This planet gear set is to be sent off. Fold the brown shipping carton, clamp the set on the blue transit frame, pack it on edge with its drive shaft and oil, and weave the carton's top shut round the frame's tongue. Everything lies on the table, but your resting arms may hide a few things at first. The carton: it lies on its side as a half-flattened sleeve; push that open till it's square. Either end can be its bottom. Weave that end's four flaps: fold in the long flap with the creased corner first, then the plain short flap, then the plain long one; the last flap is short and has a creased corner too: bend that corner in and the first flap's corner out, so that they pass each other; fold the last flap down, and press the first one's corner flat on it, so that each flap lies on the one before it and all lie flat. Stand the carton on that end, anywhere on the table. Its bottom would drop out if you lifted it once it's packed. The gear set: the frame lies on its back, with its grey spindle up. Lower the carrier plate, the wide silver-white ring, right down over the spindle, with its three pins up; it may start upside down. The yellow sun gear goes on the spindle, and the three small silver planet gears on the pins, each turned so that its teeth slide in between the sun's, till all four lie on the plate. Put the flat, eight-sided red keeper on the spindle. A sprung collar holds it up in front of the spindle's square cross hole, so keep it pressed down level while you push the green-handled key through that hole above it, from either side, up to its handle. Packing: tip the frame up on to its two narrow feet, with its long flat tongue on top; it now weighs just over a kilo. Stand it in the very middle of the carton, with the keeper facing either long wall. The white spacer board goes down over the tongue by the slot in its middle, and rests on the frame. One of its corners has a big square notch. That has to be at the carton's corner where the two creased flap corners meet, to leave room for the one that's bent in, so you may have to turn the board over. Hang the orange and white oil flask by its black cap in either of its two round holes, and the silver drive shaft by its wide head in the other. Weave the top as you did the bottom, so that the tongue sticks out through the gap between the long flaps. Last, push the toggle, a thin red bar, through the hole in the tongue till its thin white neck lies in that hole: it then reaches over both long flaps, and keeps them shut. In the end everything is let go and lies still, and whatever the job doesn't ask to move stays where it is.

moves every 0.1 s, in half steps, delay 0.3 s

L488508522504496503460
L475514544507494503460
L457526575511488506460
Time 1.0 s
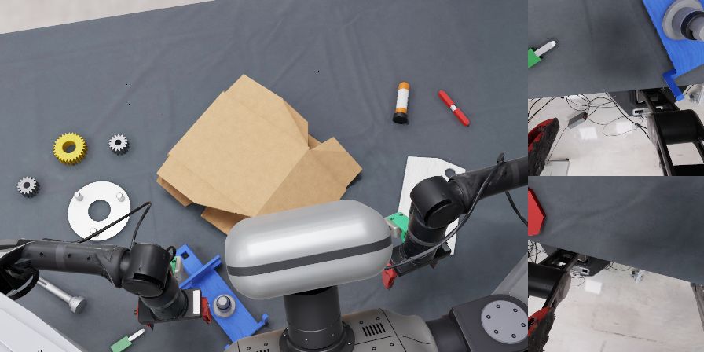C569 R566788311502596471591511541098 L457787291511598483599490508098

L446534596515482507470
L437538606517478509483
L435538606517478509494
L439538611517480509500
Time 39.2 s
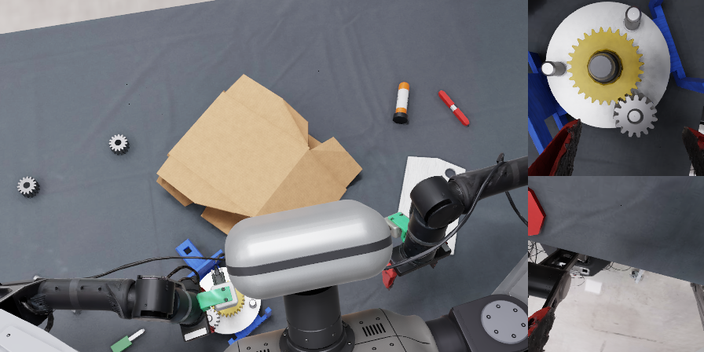C569 R566788311502596471591511541098 L466801300531594510532499405066

L384494621506448501500
L393496625508452499500
L409500626506458499500
L420504623505460497500
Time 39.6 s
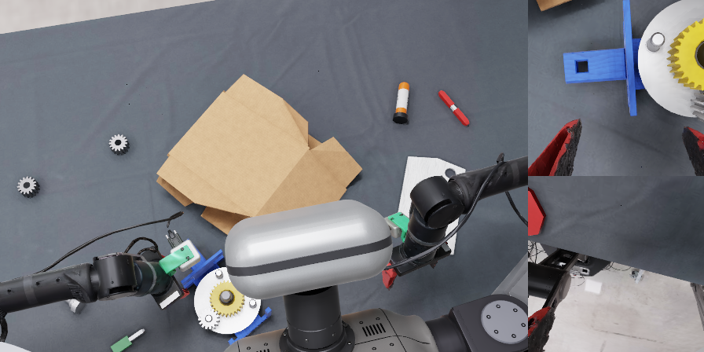C569 R566788311502596471591511541098 L447800321528593524562501422066

L430508627507462497500
L436510626505466497500
L445516622503468496500
L451516621505470497500
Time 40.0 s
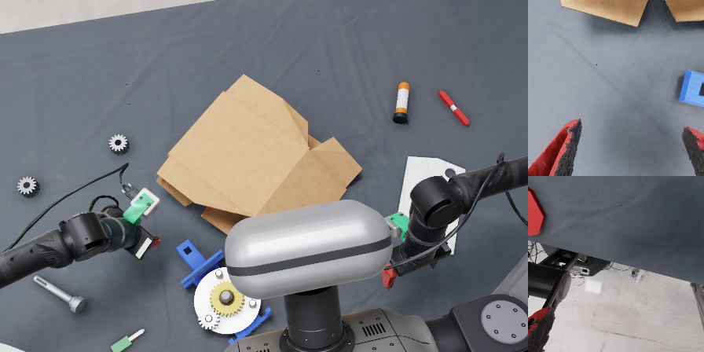C569 R566788311502596471591511541098 L432801346522591536581503442066

L459522621505470495500
L461526623503470494500
L467532622503472496500
L473534621503472496500
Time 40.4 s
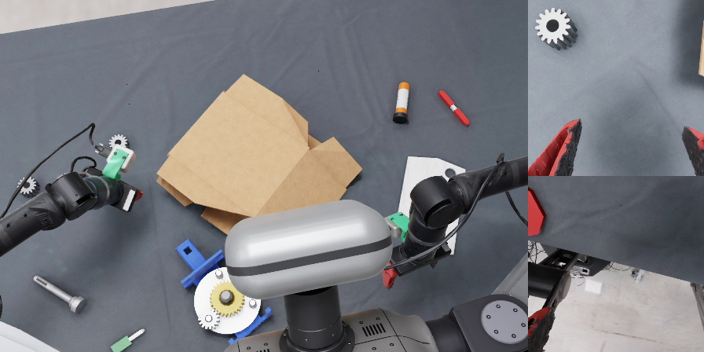C569 R566788311502596471591511541098 L420805370516588544592502461066

L488532595501480494500
L499528571499486496500
L504518535498492498500
L506508509
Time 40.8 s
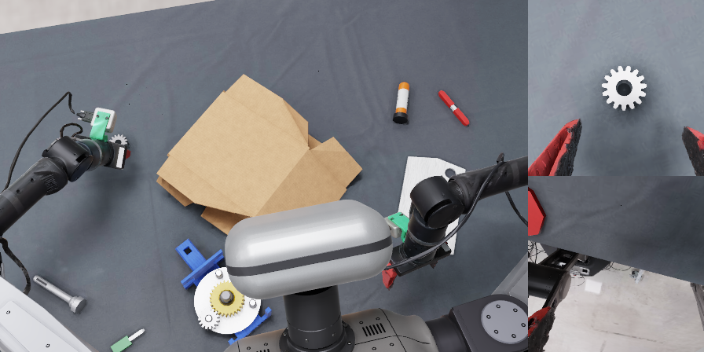C569 R566788311502596471591511541098 L412811393510587549598500480066

L503502496
L491504494
L489504494
L487504492
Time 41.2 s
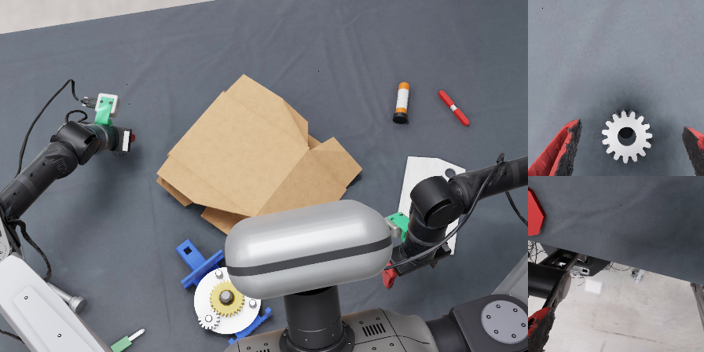C569 R566788311502596471591511541098 L414812399510586550598499482066

L489502492
L491502494
L494502497
hold
hold
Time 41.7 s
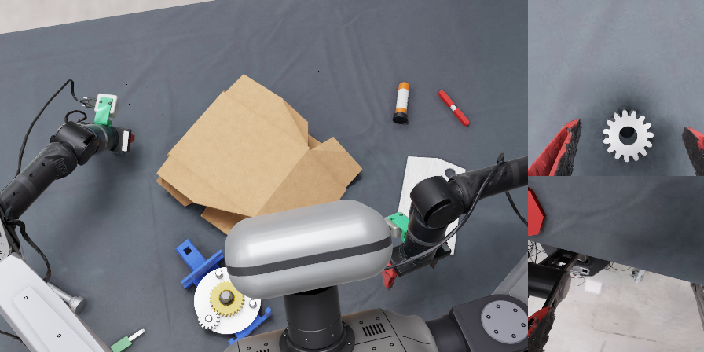C569 R566788311502596471591511541098 L413812398509586550599499483066

L500514498
L498528498
L498534498
L504530499
L510526502
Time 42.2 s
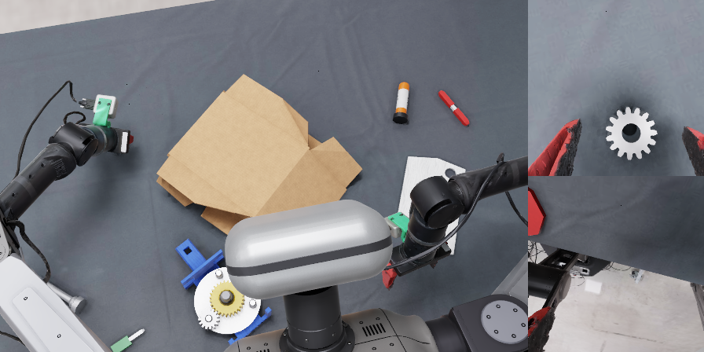C569 R566788311502596471591511541098 L412815397509587549599499484066

L508526501
L506516501502502502460
L506508501502502502460
L506500503502502500460
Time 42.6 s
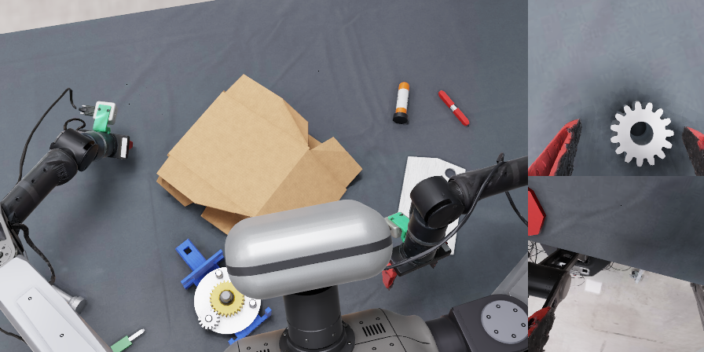C569 R566788311502596471591511541098 L412819397509587549599499484066

L501500504500502500460
L501500504500500500460
L504500503502500500460
L504500503
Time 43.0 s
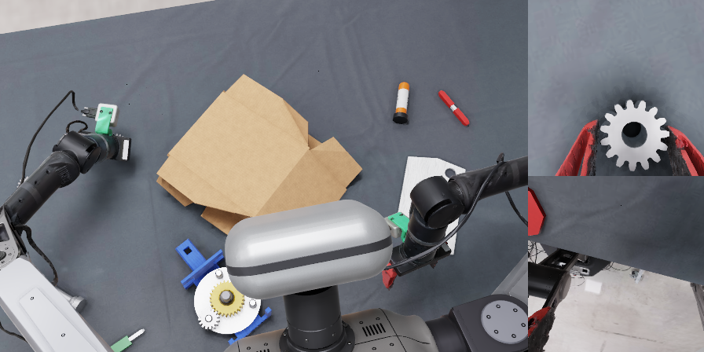C569 R566788311502596471591511541098 L412821397509587549599500483042

hold
hold
hold
L502478500
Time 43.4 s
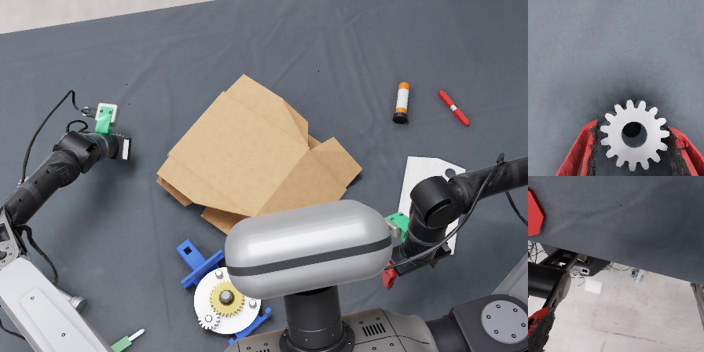C569 R566788311502596471591511541098 L412821397508587549599500484042

L498454498498498500490
L498444489500502500490
L493432493504506501490
L498432467504514503490
L506434444503520505490
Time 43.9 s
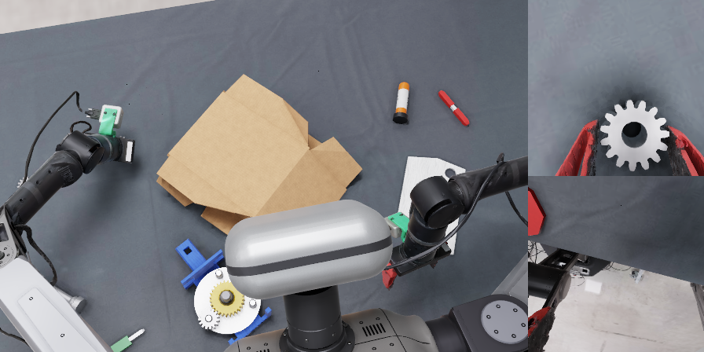C569 R566788311502596471591511541098 L415818394510588547598499481042

L520432416503528505490
L523430398501534504490
L523434398501532504490
L523440407501528504490
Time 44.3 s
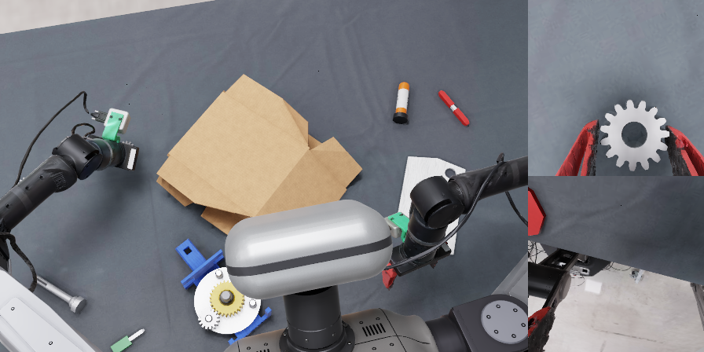C569 R566788311502596471591511541098 L422808383517588544594499466042

L534446405503532505490
L545450401502536502490
L554456394502538502490
L558460395501538504490
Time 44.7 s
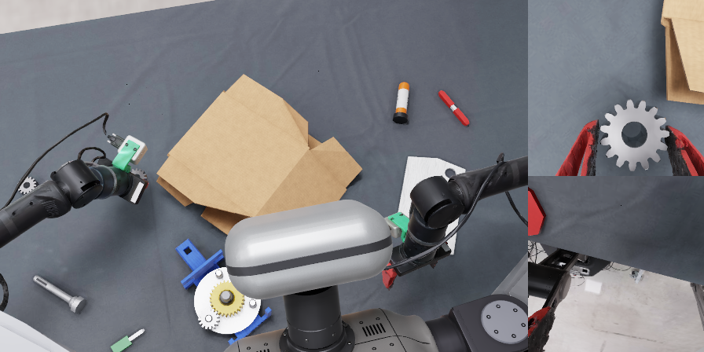C569 R566788311502596471591511541098 L432799362526589538582501443042

L570470395499542504490
L580478397499544504490
L588484400500546502490
L592492399500548502490
